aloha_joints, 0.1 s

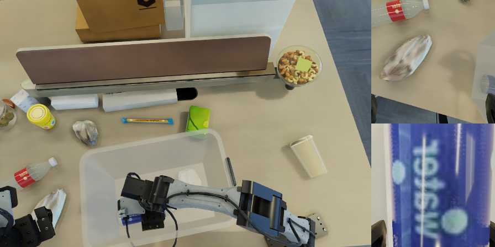R joints 57 128 99 -46 -16 -21, 227 122 26, -10 35 -93, 98 -14 -16, 85. L joints 13 76 98 -85 5 12, 269 358 302, 46 1 -89, 1 -100 -1, 98. Camera 112 30 951, 37 -14 -92, -35 -94 0
[0.229, 1.334, 1.711, -1.479, 0.086, 0.205, 1.00, 0.991, 2.240, 1.731, -0.808, -0.278, -0.373, 0.87]

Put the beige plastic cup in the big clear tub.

[0.229, 1.334, 1.711, -1.479, 0.086, 0.205, 1.00, 0.982, 2.225, 1.759, -0.835, -0.256, -0.372, 0.88]
